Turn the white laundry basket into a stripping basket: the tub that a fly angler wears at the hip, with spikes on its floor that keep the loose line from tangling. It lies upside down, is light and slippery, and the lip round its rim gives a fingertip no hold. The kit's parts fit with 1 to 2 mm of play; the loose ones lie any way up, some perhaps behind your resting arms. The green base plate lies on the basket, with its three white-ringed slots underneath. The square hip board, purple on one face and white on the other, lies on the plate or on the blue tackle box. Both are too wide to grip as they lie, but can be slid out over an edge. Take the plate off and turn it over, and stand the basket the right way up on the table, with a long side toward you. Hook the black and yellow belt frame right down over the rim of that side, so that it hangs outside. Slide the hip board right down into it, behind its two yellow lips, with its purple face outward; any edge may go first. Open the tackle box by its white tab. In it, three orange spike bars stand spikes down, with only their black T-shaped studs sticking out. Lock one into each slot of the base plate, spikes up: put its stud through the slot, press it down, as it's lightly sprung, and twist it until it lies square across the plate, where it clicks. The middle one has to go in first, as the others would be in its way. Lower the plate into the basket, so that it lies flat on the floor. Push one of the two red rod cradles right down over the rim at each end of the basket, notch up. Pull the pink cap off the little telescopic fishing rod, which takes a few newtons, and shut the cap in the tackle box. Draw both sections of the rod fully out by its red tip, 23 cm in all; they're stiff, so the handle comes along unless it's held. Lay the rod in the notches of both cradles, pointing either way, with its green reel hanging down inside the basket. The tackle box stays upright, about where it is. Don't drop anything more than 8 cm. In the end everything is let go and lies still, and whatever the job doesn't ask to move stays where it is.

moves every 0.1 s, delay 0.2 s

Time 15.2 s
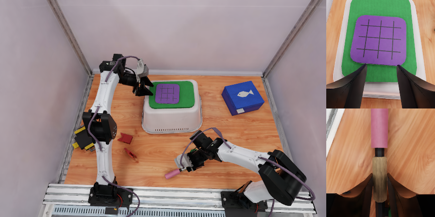C559 R528741307441577476459497591022 L487689388593536500500501400048

R504510494496501498490
R504508494497501498490
R504508494497501498490
R504508494496501498490
R504508494496501498490
R504508494497501498490
R504508494497501498490
R504508494496501498490
R504508494496501498490
R504508494497501498490
R504508494497501498490
R504508494497501498490
R504508494497501498490
R504508494497501498490
R504508494497501498529
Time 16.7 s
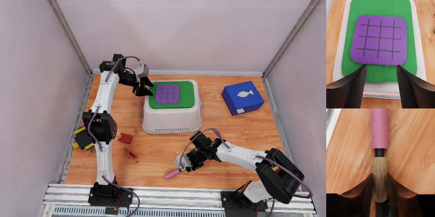C559 R528743307441577476459497591022 L487690388593536500500501400048

R504508494497501498529
R504507494497500498527
R507508492495500496500
R508508491495500496500
R508509491495501496500
